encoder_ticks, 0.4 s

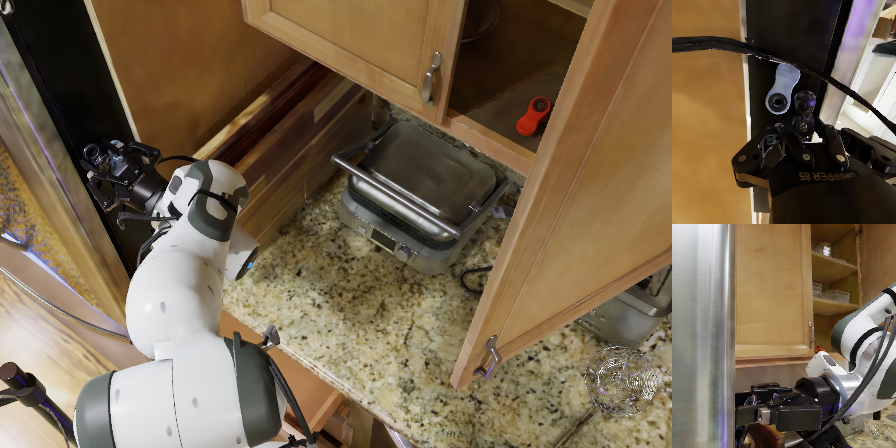R joints 39 -13 1 -146 129 120 -151, 356 484 459, 14 99 7, -99 14 -9, 46. Camera -134 -256 1480, 47 25 -85, 48 -88 0
2488,1899,2059,391,3519,3410,332,46

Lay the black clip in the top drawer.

2488,1899,2059,391,3519,3410,332,2
